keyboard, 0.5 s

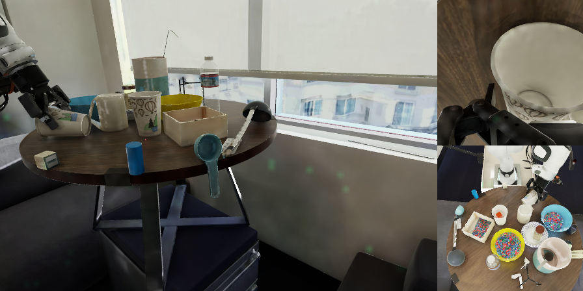R -439 197 705, 44 90 1, -1 0 100, 88. Camera 234, -1 36 93, 100 3 0

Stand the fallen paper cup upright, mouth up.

> w2 x4
